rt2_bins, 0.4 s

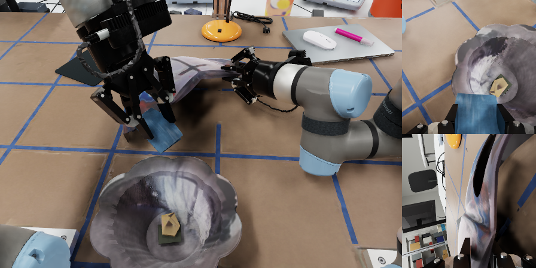R 506 -16 90, 67 66 -35, -34 -15 -93, 21. L 234 100 169, -33 -40 -85, -80 59 3, 44. Camera -68 11 481, 68 5 -73, 6 -100 -1

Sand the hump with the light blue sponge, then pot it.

0 128 128 128 128 128 128 254 83 117 123 153 126 34 242
